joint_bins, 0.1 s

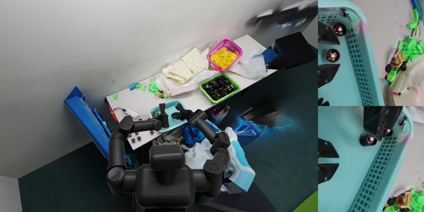R joints -51 -32 61 -68 -34 31 30, 607 -96 42, 37 55 -74, 83 -56 0, 11. L joints 103 168 69 -76 125 -9 63, 599 15 82, 66 11 -75, 15 -99 -1, 37. Camera -103 25 1388, 51 0 -86, 1 -100 0

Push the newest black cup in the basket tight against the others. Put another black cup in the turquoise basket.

128 128 128 128 128 128 128 24 127 123 131 117 129 125 137 90
